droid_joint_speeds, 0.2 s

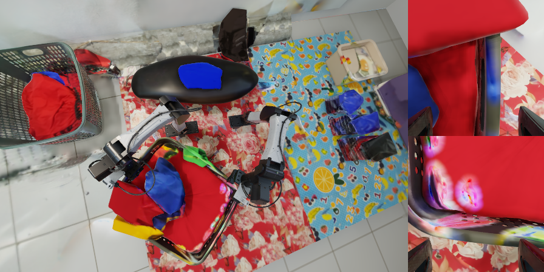R joints 153 106 107 -70 12 11, -359 10 413, -22 35 -91, 67 74 12, 70. L joints 121 90 87 -70 -12 -11, -208 483 399, -33 13 -94, 69 71 -15, 69. Camera -214 241 1160, 15 -16 -98, -17 -98 13

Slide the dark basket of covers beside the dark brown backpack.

[0.19, 0.29, 0.28, 0.09, 0.12, 0.10, 0.30, 0.00, -0.01, -0.02, 0.01, -0.01, 0.00, 0.31]
